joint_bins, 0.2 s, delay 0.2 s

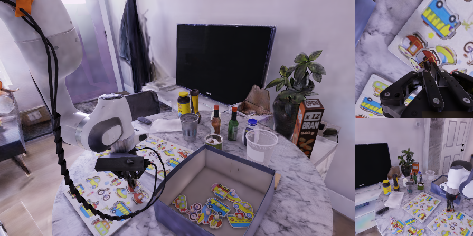R joints 11 25 -1 -146 -3 172 -25, 429 74 47, -1 -1 -100, -60 80 -1, 11. Camera 147 -421 599, 66 58 -48, 64 -77 -6

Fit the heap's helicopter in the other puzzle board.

125 129 130 128 127 130 123 1
